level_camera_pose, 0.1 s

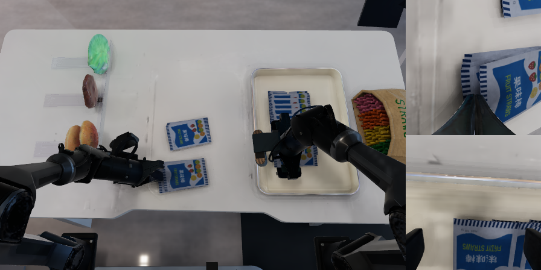R 176 800 262, -9 99 6, -6 -6 100, 86. L -125 838 216, 57 81 8, 81 -58 10, 0. Camera 857, -1 93 36, 100 1 0
R544700315491599506494494600086 L469710304557581508581442510000

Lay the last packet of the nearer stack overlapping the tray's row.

R533699314491600503492496600086 L468710303556583506582444510000
